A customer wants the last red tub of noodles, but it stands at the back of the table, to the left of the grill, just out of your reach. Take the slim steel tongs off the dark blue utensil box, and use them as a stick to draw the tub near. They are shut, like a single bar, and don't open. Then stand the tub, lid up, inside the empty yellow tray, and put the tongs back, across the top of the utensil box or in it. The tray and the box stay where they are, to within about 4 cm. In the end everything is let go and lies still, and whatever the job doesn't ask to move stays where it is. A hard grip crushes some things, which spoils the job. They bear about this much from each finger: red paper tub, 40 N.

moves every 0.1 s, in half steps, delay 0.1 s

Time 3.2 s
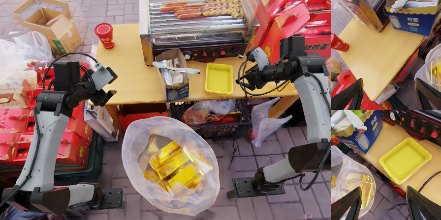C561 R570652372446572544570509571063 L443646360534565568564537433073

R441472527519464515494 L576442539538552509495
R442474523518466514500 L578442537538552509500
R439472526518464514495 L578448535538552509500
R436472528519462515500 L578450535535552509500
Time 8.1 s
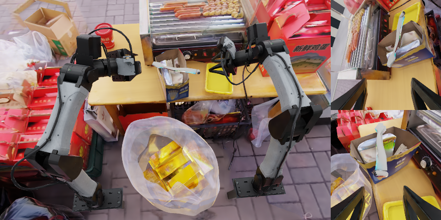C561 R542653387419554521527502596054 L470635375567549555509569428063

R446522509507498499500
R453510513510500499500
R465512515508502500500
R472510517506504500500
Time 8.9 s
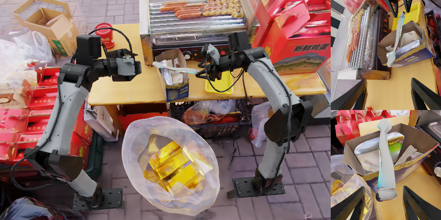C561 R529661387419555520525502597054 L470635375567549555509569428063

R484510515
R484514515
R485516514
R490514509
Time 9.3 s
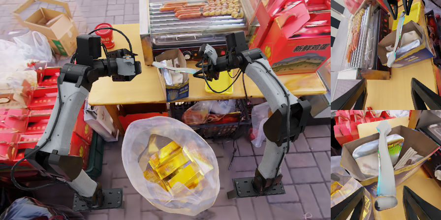C561 R527661388419554521525501597054 L470635375567549555509569428063

R495512510
R498508510
R498506510
R498508507
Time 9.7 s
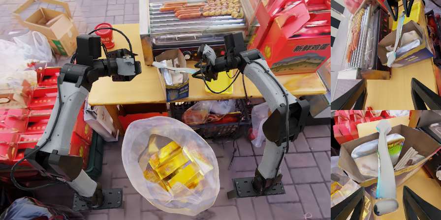C561 R526662388419554521526501597054 L470635375567549555509569428063

R498506507
R498504504
hold
hold
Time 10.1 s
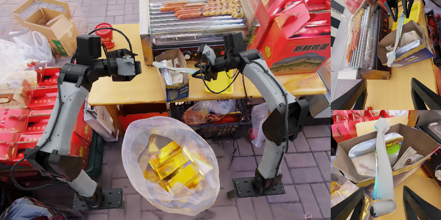C561 R526663389419555522526500597054 L470635375567549555509569428062

hold
hold
hold
R500500500500500500460
R500500500500500500460
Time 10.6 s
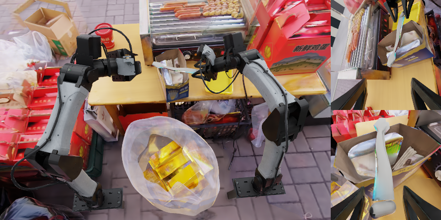C561 R526663389419555522526500597045 L470635375567549555509569428062

R500500500500500500464
R500500500500500500471
R500500500500500500471
R500500500500500500471
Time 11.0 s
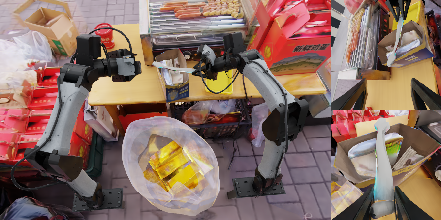C561 R526663389419555522526500597030 L470635375567549555509569428062

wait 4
R500486500
R500474500
R500450500
R501428499
R502434493
R503456486
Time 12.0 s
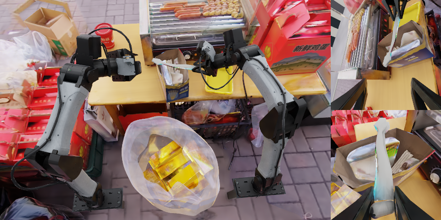C561 R525658391419555523527499596030 L470635375567549555509569428062

R505482482
R505488485
R502484487
R502482490
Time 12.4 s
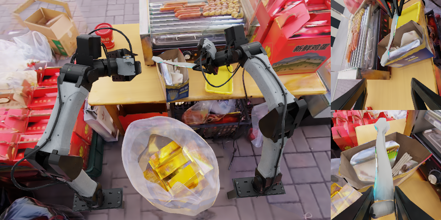C561 R526656390420555522527500596030 L470635375567549555509569428062

R502480493
R500480494
R499486496
R500492497
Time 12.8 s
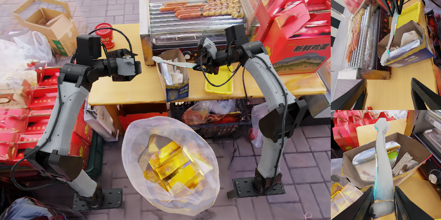C561 R526655390420555522527500596030 L470635375567549555509569428062

R500492497
R500492497
R500492497
R500492497
R500492497
R499492499
R499494499
R500494500
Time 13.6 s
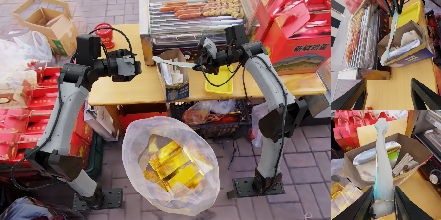C561 R526655390419555521526501596030 L470635375567549555509569428062

R500494500
R500494500
R500494500
R500496500
R500496500
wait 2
R500492500508496500490
R497488500516492499490
R494482503528488498490
R491476502541482498490
R489468502552478498490
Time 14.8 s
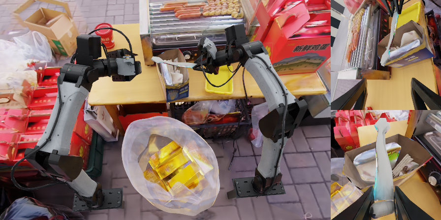C561 R526654390419555522524496597030 L470635375567549555509569428062

R486468502557476497490
R484472501557476497490
R483478502555476495490
R484484504555476495490
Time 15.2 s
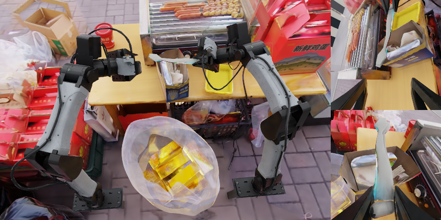C561 R524649390417549526514473595030 L470635375567549555509569428062

R484484504555476495490
R484482504555476495490
R483478502555476495490
R484476501557476497490
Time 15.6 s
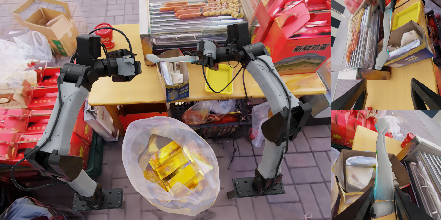C561 R523646391415545528504451587030 L470635375567549555509569428062

R484478501557476497490
R489486499543482496490
R492492500530488497490
R493500498517494498490
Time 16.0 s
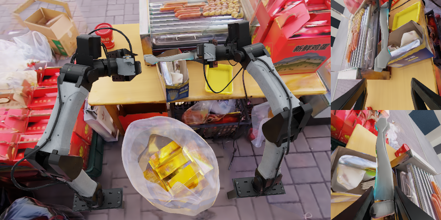C561 R522643392413539529495434575030 L470635375567549555509569428062

R493502498510496499490
R494504497507496499490
R494504497506498497490
R497504497
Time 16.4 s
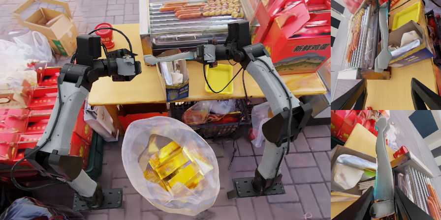C561 R521643392412538529493430571030 L470635375567549555509569428062

R499504499
hold
hold
hold
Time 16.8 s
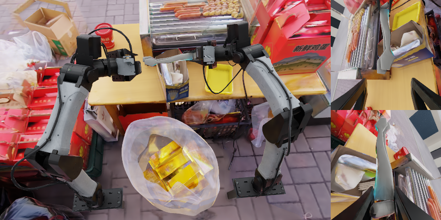C561 R520643391412538529492429570030 L470635375567549555509569428062

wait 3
L511510512
L523520525503502500500
L536530540
L538534547504500499500
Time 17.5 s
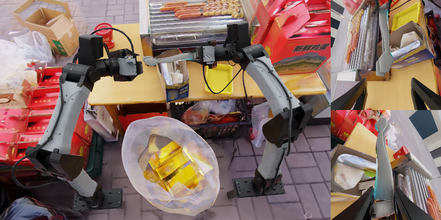C561 R521643391413539529492429570030 L472637376568549555508569428062

L533530545
L524518538506498497500
L518514532
L517514528
